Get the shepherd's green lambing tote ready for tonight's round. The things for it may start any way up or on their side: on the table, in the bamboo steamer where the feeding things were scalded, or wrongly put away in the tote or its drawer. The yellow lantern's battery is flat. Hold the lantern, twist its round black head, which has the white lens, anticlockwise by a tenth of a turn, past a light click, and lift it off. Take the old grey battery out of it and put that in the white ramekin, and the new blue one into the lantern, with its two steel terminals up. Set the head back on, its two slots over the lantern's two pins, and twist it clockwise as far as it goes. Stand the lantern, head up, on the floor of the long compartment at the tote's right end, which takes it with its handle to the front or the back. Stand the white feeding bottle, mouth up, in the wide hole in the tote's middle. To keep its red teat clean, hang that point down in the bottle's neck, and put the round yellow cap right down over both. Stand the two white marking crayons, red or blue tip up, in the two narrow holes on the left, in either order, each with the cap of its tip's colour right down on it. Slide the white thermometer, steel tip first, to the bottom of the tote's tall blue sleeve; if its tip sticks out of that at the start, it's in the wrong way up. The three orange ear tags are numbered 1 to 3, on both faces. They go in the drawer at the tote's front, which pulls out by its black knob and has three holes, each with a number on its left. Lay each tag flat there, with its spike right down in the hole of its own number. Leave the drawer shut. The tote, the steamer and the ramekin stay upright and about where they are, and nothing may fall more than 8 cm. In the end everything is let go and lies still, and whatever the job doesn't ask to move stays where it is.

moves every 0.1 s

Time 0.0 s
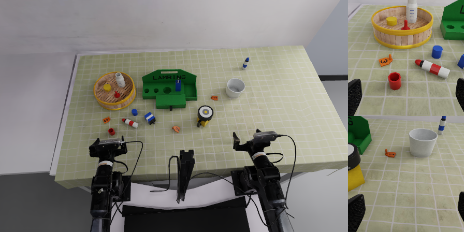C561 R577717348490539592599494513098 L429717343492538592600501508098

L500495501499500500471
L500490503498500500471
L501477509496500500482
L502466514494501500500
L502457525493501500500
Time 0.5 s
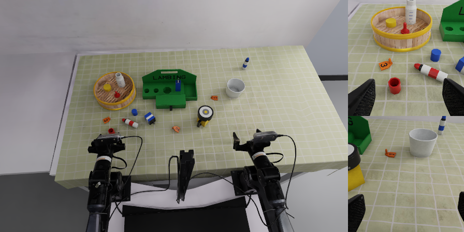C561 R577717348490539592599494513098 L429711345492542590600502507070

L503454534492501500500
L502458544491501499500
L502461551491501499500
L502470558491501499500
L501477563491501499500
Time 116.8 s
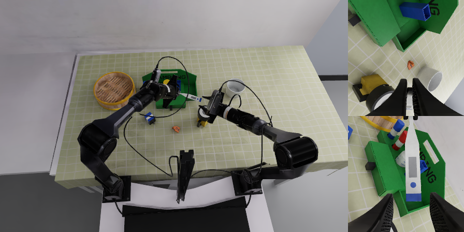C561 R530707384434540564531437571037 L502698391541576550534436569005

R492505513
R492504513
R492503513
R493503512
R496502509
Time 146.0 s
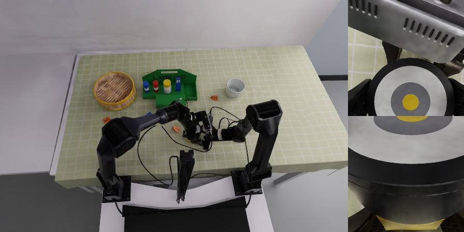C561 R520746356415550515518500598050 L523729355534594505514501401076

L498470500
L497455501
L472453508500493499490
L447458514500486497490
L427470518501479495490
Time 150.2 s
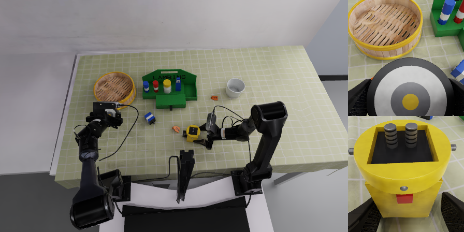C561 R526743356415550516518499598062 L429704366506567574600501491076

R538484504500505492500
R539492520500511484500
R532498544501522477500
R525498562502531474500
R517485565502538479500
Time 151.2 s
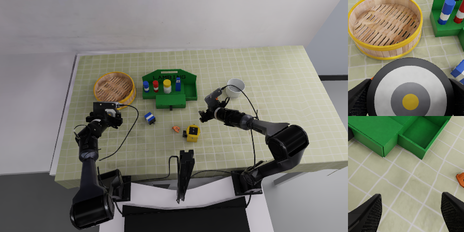C561 R535725385471573561582486555062 L429704366506567574600501491076

R482474484484547509500
R476480468480546509500
R474487447477542507500
R474491433475539504500
R480493431477531501500
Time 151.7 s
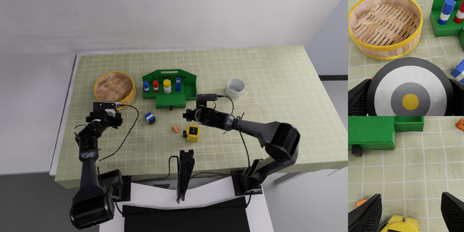C561 R523717368496587549600504503062 L429704366506567574600501491076

R486494436479525498500
R494496453485516497500
R499497467490510496500
R502499482495506497500
R503499491497503498500
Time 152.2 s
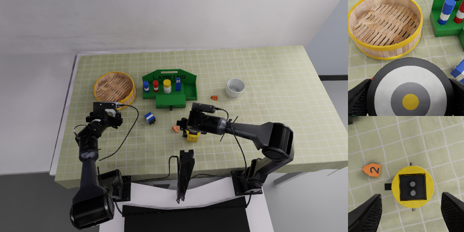C561 R519715353505594535599501484062 L429704366506567574600501491076

R503500496
R503500497
R503499498
R503499498
R503500498
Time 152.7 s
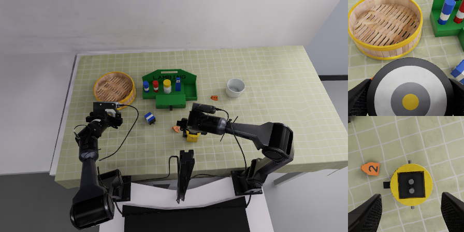C561 R519715352505594534599500483062 L429704366506567574600501491076

R502500499
hold
hold
hold
hold
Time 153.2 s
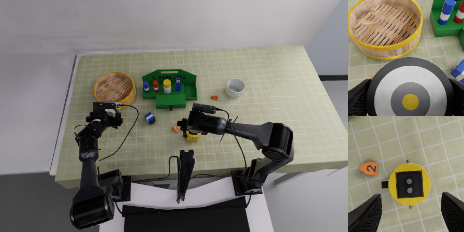C561 R520715352506594533598500483062 L429704366506567574600501491076

R500502501500500500460
R501505502500500500460
R501508504500499500470
R501510505500499500489
R501512505
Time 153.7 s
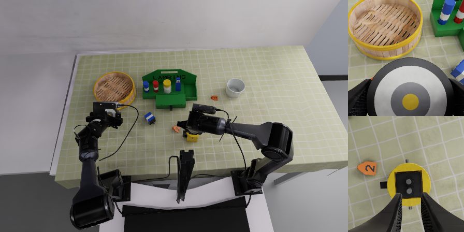C561 R520716352507594533599499483019 L429704366506567574600501491076

R501512506
R501512506
R502512507501499500500
R502512507
R502512507
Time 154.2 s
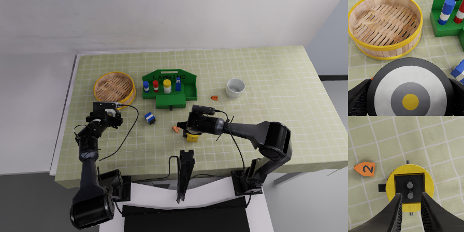C561 R520720353506594532599499484018 L429704366506567574600501491076

R502512507
R503512508
R503512508
R503511508
R502510507
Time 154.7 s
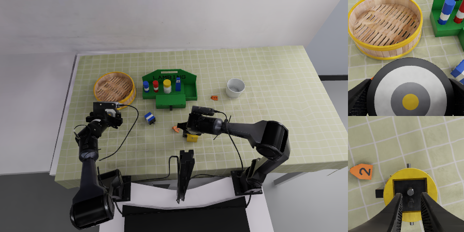C561 R520724355506594533599499484018 L429704366506567574600501491076

R502510507
R502507506
R502505505
R502503504
R503502504
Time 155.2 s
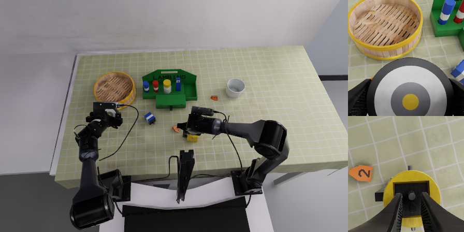C561 R520726355506594533599499484018 L429704366506567574600501491076

R503502504
R503502504
R502501503
R501501502
hold
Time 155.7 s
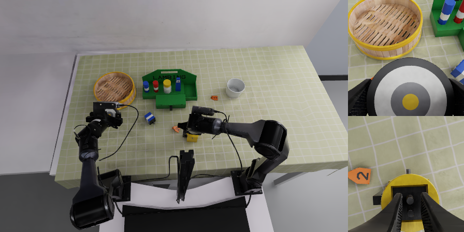C561 R520726356506594534599499484018 L429704366506567574600501491076

hold
hold
hold
R500500500500500500481
R500500500500500500481
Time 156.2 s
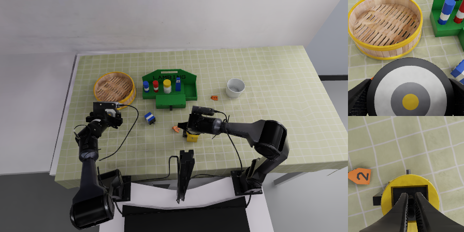C561 R520726356506594534599499484007 L429704366506567574600501491076

R500500500500500500493
R500500500500500500493
R500500500500500500493
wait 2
R500492500
R500484500
R499473500
R499464499
R499459498
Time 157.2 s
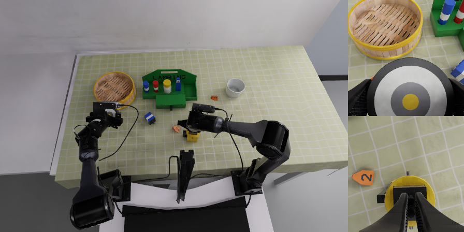C561 R520720357507594534599499484007 L429704366506567574600501491076

R499458498
R506464515499500502493
R513470533499501502493
R525472553500503503493
R533472563501504504493
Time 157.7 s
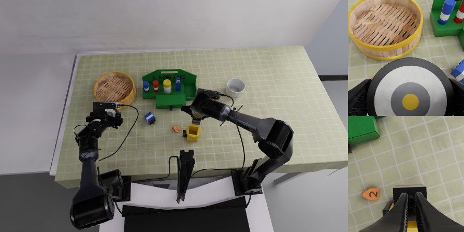C561 R525708369506594534598501480007 L429704366506567574600501491076

R542474566502503503493
R546475565502503503493
R549483564502502501493
R551490564501503500493
R554498561500502499493
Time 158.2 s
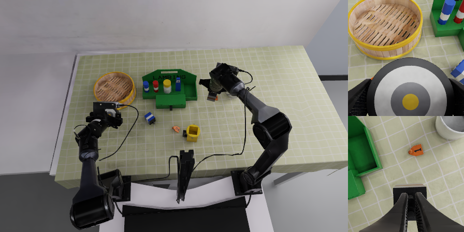C561 R544703395508594534596502472007 L429704366506567574600501491076

R556502559499502499493
R560505554500502499493
R563506550500503500493
R562506542500502500493
R560505537501502500493
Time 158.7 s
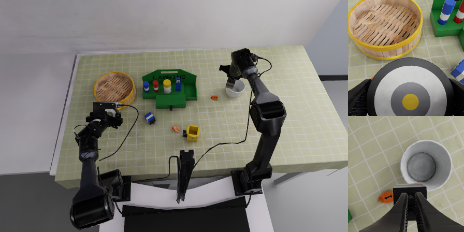C561 R572709419513594531594499465007 L429704366506567574600501491076

R543508524
R528511515
R511515509
R500520508503498501493
R495524506503498501493
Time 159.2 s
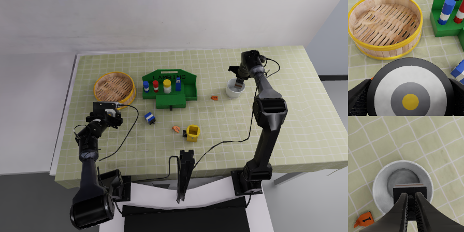C561 R583718424514595529593498464007 L429704366506567574600501491076

R495525505503499501493
R495524505503499501493
R496524506504499501493
R497522506504499500493
R497522507504499500493
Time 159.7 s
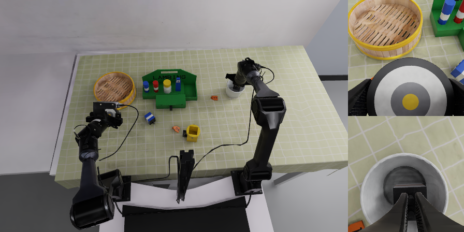C561 R583731423513595529594498465007 L429704366506567574600501491076

R498514507503499500493
R497508506503499500493
R497499505503499500493
R497499504
R497499503
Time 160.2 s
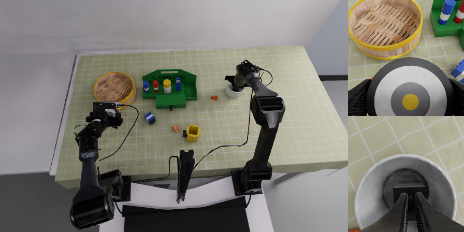C561 R583734424513594530594498465007 L429704366506567574600501491076

R497499503
R497499503
R497499503
R497499503
R498499502
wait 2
